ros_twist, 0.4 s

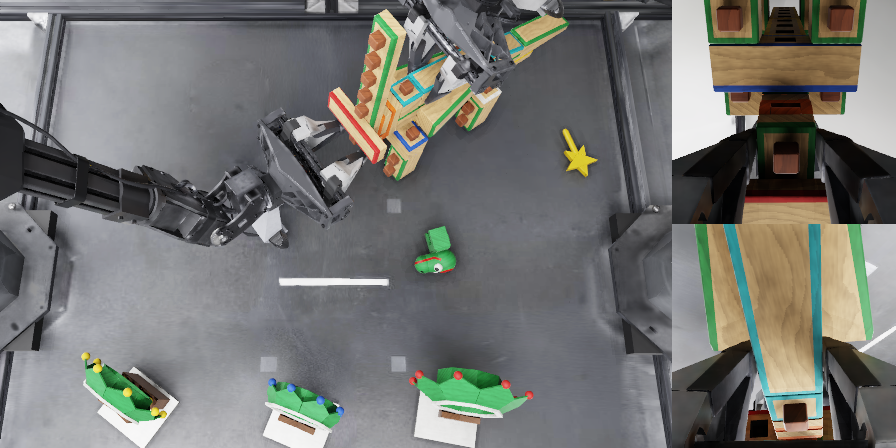R 224 -111 142, -25 33 -91, -84 -54 4, 32. L 165 -30 114, 58 -80 -16, 81 59 0, 31. Camera -156 -1 806, 29 0 -96, 0 -100 0

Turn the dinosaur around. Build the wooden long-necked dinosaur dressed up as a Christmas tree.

right_twist: {linear: {x: 0.008, y: -0.006, z: -0.006}, angular: {x: -0.07, y: -0.10, z: 0.05}}
right_gripper: {position: 0.000}
left_twist: {linear: {x: -0.015, y: -0.011, z: -0.011}, angular: {x: 0.01, y: 0.00, z: -0.03}}
left_gripper: {position: 0.000}
